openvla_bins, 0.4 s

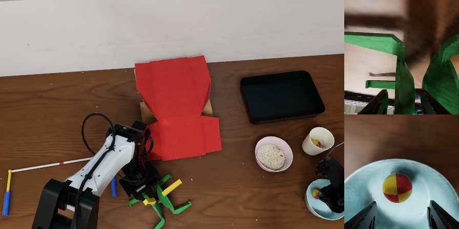R 457 234 819, -7 28 96, 90 -40 18, 46. L -67 239 817, 29 76 58, 81 -52 28, 29. Camera 896, -1 -47 -88

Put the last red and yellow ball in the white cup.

126 132 138 128 130 132 129 128 128 128 128 128 128 83
